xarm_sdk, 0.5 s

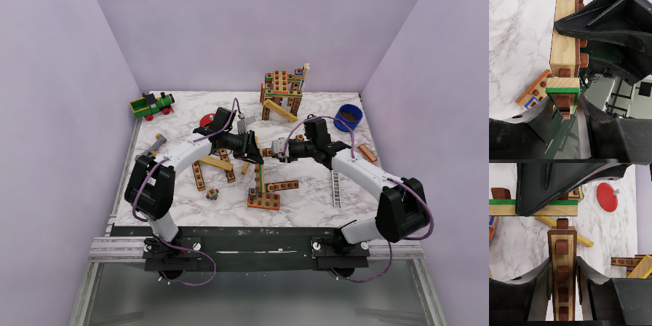R 313 -67 166, 22 83 -50, 88 6 48, 31. L 275 -5 175, 2 -87 -49, -39 -46 80, 31. Camera -161 69 939, 48 -3 -87, -1 -100 2
right.set_servo_cartesian([313.5, -66.9, 165.7, 136.4, -45.9, 128.1])
right.set_gripper_position(308)
left.set_servo_cartesian([275.3, -4.7, 174.7, 121.8, -20.2, -10.7])
left.set_gripper_position(306)

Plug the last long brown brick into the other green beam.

right.set_servo_cartesian([311.9, -62.1, 168.2, 136.4, -46.0, 128.2])
right.set_gripper_position(0)
left.set_gripper_position(0)
